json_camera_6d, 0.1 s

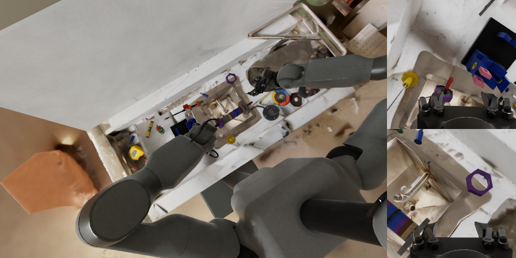R 339 -247 1017, -25 -5 97, 31 -95 3, 68. L 59 7 867, 10 -5 99, -87 -49 6, 70. Camera 1069, 0 -18 -98
{"right": {"position": [0.339, -0.247, 1.017], "rotation": [-0.918, -0.303, -0.257, 0.306, -0.951, 0.030], "gripper": 0.068}, "left": {"position": [0.059, 0.007, 0.867], "rotation": [-0.486, 0.869, 0.095, -0.868, -0.493, 0.060], "gripper": 0.070}}

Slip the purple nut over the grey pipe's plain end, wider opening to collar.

{"right": {"position": [0.324, -0.258, 1.016], "rotation": [-0.833, -0.481, -0.274, 0.500, -0.866, 0.000], "gripper": 0.076}, "left": {"position": [0.037, 0.044, 0.877], "rotation": [-0.293, 0.952, 0.090, -0.955, -0.297, 0.028], "gripper": 0.070}}
